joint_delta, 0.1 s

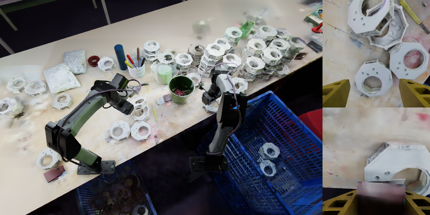R joints -7 112 88 -65 0 -39, 365 -357 84, 1 0 -100, 52 -85 0, 43. L joints -31 88 82 -70 1 2, 273 146 190, 21 -14 -97, -55 -84 0, 59. Camera -183 -30 979, 50 -2 -87, -4 -100 1

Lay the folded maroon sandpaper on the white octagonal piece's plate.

R497527477536502489497 L500500500500500500501
